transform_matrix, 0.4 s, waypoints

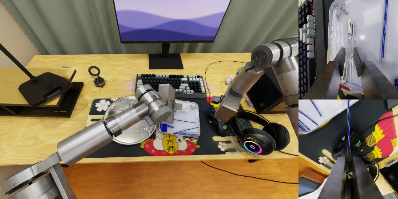R 572 -230 73, 5 -9 -99, 82 -57 9, 1. L 623 -49 22, 34 -45 -82, -90 8 -42, 15. Camera 287 71 567, 58 0 -81, 1 -100 0
right matrix: 0.571 0.820 0.047 0.572 0.819 -0.566 -0.092 -0.230 -0.049 0.090 -0.995 0.073; gripper: 0.001
left matrix: -0.257 -0.904 0.340 0.623 -0.888 0.082 -0.452 -0.049 0.381 -0.419 -0.825 0.022; gripper: 0.015

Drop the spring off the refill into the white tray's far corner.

right matrix: 0.561 0.827 0.024 0.574 0.819 -0.551 -0.157 -0.226 -0.117 0.108 -0.987 0.089; gripper: 0.000
left matrix: -0.294 -0.905 0.306 0.623 -0.770 0.034 -0.637 -0.059 0.566 -0.423 -0.707 0.041
